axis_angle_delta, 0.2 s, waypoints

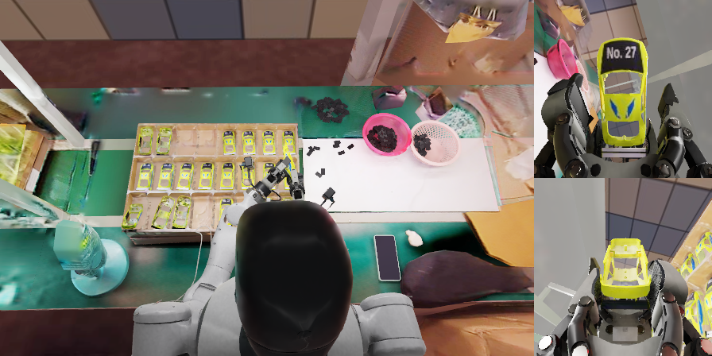R 480 -85 244, 96 13 24, 25 -14 -96, 55. L 518 -66 253, 67 -69 25, -26 10 96, 78. Camera 29 29 1281, 39 -2 -92, -3 -100 1

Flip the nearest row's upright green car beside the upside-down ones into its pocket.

right position: 0.2 0.6 0.2; rotation: -0.93 -0.21 -0.29 10.0; gripper: 1.5
left position: 0.1 0.3 -0.1; rotation: 0.90 0.41 -0.11 4.4; gripper: 7.8
